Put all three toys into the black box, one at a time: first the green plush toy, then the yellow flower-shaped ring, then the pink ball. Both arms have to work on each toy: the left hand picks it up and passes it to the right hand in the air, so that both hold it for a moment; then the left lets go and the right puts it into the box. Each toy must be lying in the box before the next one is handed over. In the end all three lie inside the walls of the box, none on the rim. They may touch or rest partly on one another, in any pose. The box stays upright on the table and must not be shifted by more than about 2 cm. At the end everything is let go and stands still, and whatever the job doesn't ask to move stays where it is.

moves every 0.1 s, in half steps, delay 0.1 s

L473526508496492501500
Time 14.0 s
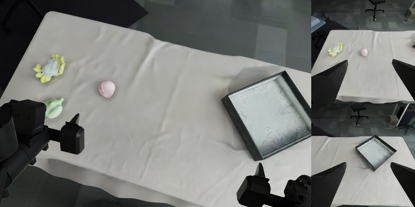C571 R568625252518563575597501476086 L443627288517566573597502476086

L446552517492482501500
L417578518490474502500
L404588512487470501500
L395598501486468501500
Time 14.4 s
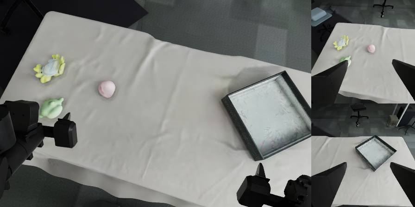C571 R568625252518563575597501476086 L431638290506570571599502489086

L394598492487466501500
L396598481487466499500
L400596470486468497500
L418582466488472498500
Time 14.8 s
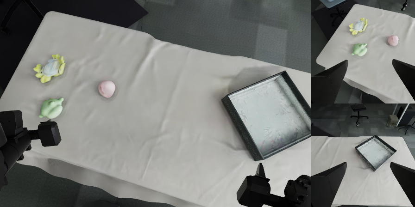C571 R568625252518563575597501476086 L411658288491577563599502512086

L433570466490476497500
L464538480496488500500
L486512492
hold
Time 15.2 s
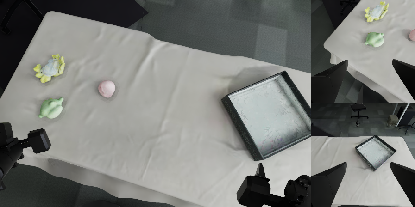C571 R568625252518563575597501476086 L400669282484580557597501526086

hold
hold
L502506516502482488500
L505514535506466476500
L507526551510448466500
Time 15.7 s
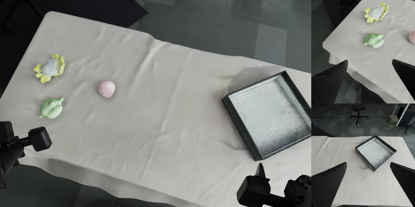C571 R568625252518563575597501476086 L400670284484580557595497532086

L507534557512440461500
L513540559515434457500
L517544560517432457500
L519544555516436459500
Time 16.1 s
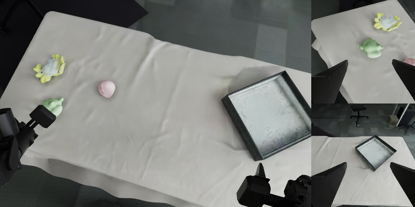C571 R568626252518563575597501476086 L402677296481580557569470566086

L520540550516442464500
L515534539512456471500
L514528529510464477500
L506516515506482489500
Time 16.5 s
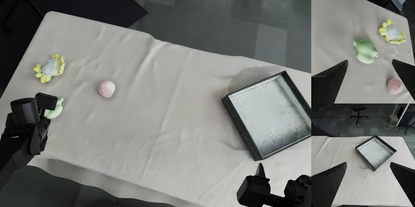C571 R568626252518563575597501476086 L405685305477579557532451581086

L502504506503494497500
hold
hold
hold
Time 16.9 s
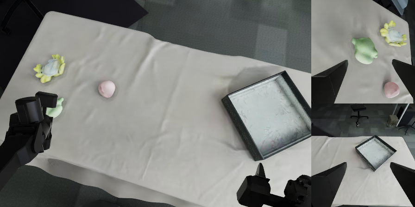C571 R568626252518563575597501476086 L406686306477579557526448582086

hold
L492518514
L486540525499498503500
L485548527
L486542525499500503500
L489536521
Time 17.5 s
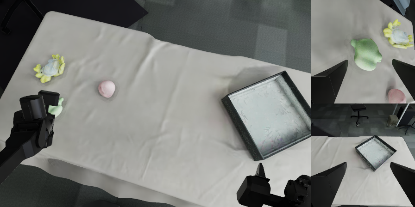C571 R568626252518563575597501476086 L404693310475579556526449582086

L488530520
L492526514
L494520513
L498510507501500502460
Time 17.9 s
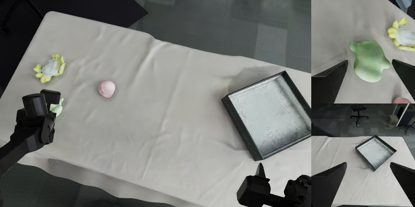C571 R568626252518563575597501476086 L402699313475579556526450582086

L499504503501500502460
L500502500500500500460
L499502498498500501460
L497500499500500500460
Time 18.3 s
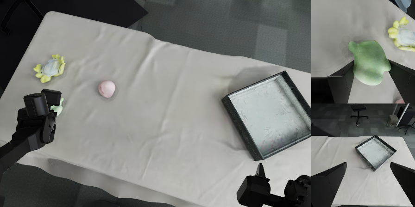C571 R568626252518563575597501476086 L401700314474578556527450582054

L500500500500500500460
L499502498500500500460
hold
hold
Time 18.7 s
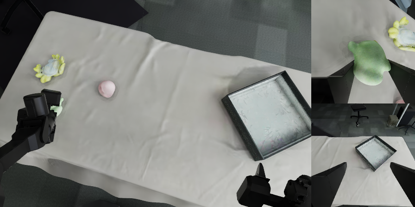C571 R568626252518563575597501476086 L401700314474579556527450582054

R497506519504496499500 L520478507496510501490
R492514535507490495500 L539456512494520502490
R488522552510486494500 L575442522493538505490
R484526562512484493500 L601442527491552506490
R477534572513480490500 L625444522490564508490
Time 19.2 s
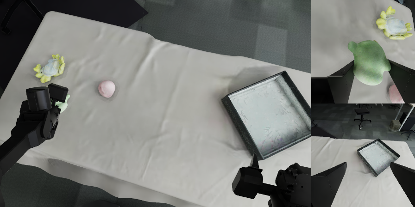C571 R566629260515559579598498482086 L411693317483581557542454578054

R472538576517476489500 L633444516490568508490
R461546576521472487500 L637446504491568510490
R455550571522472485500 L637448498493570509490
R447556562523470482500 L636450485495570509490
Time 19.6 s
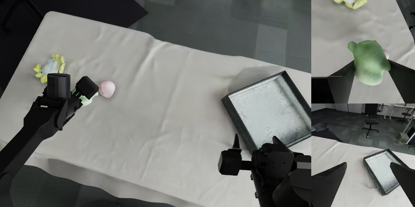C571 R561638275505548588600492499086 L438682319505585553576462553054

R440556554526468483500 L632450476496570506490
R430560536528468483500 L632450463498570505490
R425558523531468481500 L631450455500570504490
R422554503532468479500 L625450446501570504490
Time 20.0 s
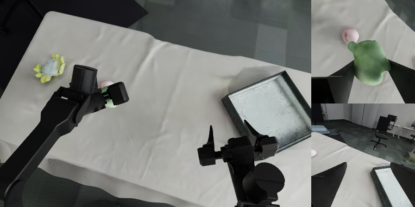C571 R548650285489531594596479518086 L465672314526587543594467511054

R422550488532468479500 L624450438501570504490
R425542467531470481500 L619450430503570503490
R427536456531472481500 L612450424504568500490
R440522451528476485500 L598452421504564499490
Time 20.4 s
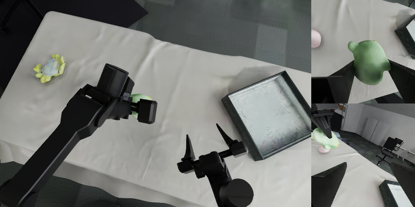C571 R533659282471513595586460531086 L489662301541587527588469465054

R451516451525480486500 L587454421504560499490
R463510456520484490500 L567462431506550498490
R470506462516488492500 L552470441505540496490
R483502479509494496500 L527484470501520497490
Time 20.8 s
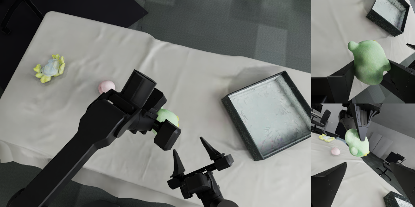C571 R524661273459500591578448535086 L506654286550586511568469433054

R495502493 L508492493
hold
hold
hold
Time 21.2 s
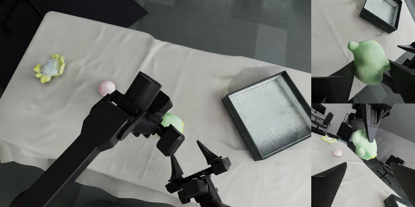C571 R522662271457498590576445535086 L508653284551585508563468429054

hold
R487496522503500501500
R474492544505500502500
R469486553508500503500
R474488549506500504500
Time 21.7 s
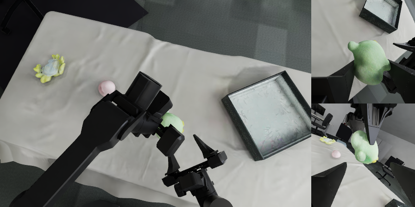C571 R519661277457496590577445534086 L508653284551585508563468430054

R480492542
R482494537503500501500
R487496527
R491496521
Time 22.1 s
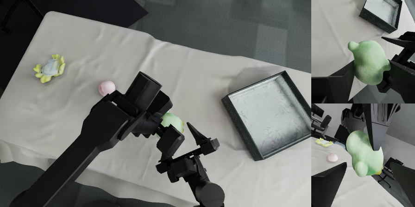C571 R515660286458493590578446532086 L508653284551585508563468430054

R494496511502500499460
R498498505502500499460
R499498503502500499460
R501496504501500502460
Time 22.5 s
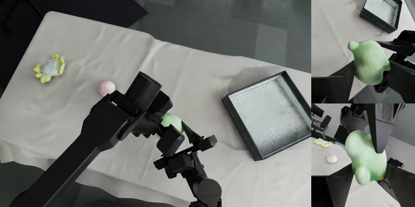C571 R514660287458493590577445532052 L508653284551585508564468430054

R501496502501500502460
R501498502502500499460
R501498502500500500460
hold
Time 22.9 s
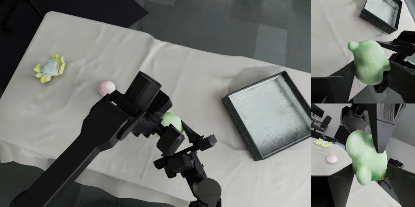C571 R514660287457493590577445532051 L508653284551585508564468430054

hold
hold
hold
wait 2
R501500502 L500500500500500500533
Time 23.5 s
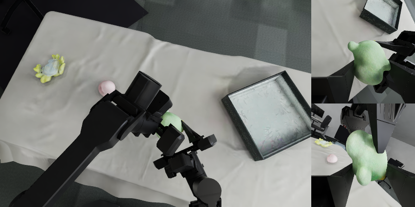C571 R514660287457493590577445532051 L508653284552585509564468430054

L498498501500500500533
R503502501 L498498501500500500530
R501502502 L497498503500500500510
R516506524494504502490 L476486522504498500500
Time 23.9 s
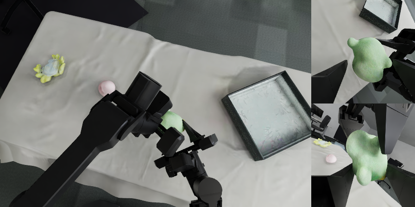C571 R514659288458493590578445532051 L507653284551585508564468430087

R531512546488508503490 L458472540509496501500
R548516567483512505490 L435482575518492502500
R561520579481514505490 L427496598522488502500
R574518585480516508490 L415512611523486504500
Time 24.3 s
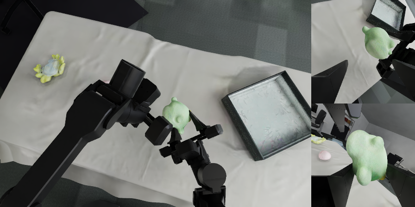C571 R521662298464499593581450531051 L498650294550585516566474430086

R584520583478518509490 L413518612523488504500
R590520576476518510490 L409522607524488506500
R594518570477518511490 L405526604524486508500
R600518564477518511490 L398530596523486508500
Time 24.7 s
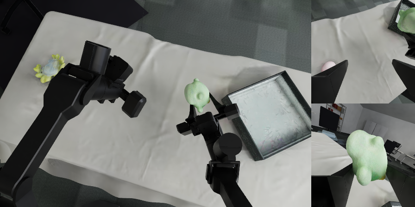C571 R539666313476512596588460527050 L480654315545583533573487433086

R604520558477520513490 L394532591521488509500
R607520548477520513490 L388534583520486512500
R611520542477520513490 L386534577520486512500
R613522531478520515490 L383540570520486513500
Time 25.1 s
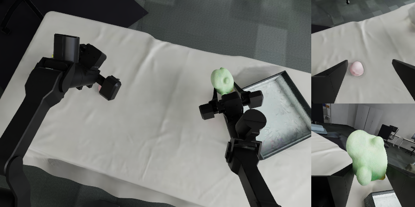C571 R560669324488525596594472519050 L459662332536580548579501439086

R616522523478522515490 L379542565518486514500
R617526514481522516490 L376544555517486515500
R617526508481522516490 L375546547515486516500
R613532498481522516490 L373550537515486516500
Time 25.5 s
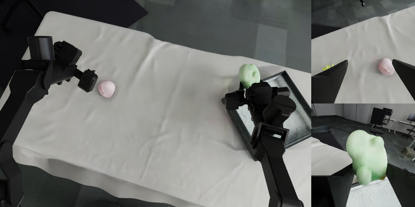C571 R584674327500538593599484507050 L435671344524576560584516447086

R615534491481522516490 L372554529515486516500
R600538486482520515490 L379552520512488515500
R588538485484518515490 L387550512510488515500
R567536484488514513490 L410542505507490512500
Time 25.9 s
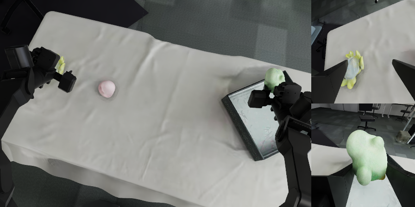C571 R605680325509549586600495492050 L411682349511572568585528456086

R552530486493510509490 L429536500506492510500
R527520492496506506490 L463518499504496505500
R506510500 L487504501
R496504501
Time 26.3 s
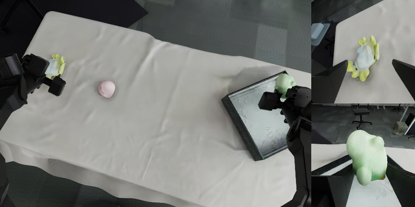C571 R614685322512554583599500485050 L399688349504571571585535461086

L498498501
R498504501 L498498501
hold
L496496501
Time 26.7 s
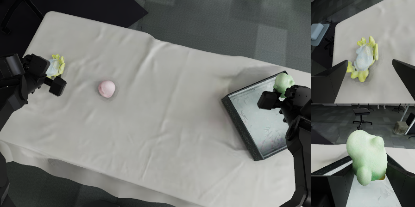C571 R614685323512554583599500486050 L400688349504571571585535461086

hold
hold
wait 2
R501530502 L502516523
R501558504 L504534543501502497500
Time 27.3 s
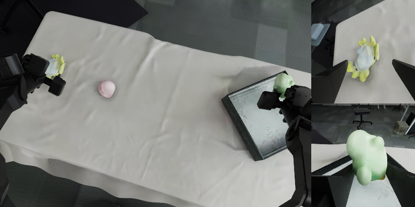C571 R614686323512554583599500486050 L399688349504570571585535461086

R503572503499500498490 L506544549
R501570502 L506544543
R501554502 L504536537
R500548500 L504532531501500497500
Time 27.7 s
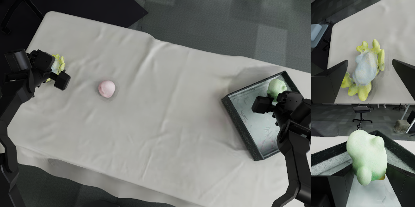C571 R614698323512554583599500486050 L400696358505570571585534460086

R499538498 L502526523
R499528498 L500522515
R500516500500500500533 L500510511500500500460
R500508500500500500533 L500506504500500500460
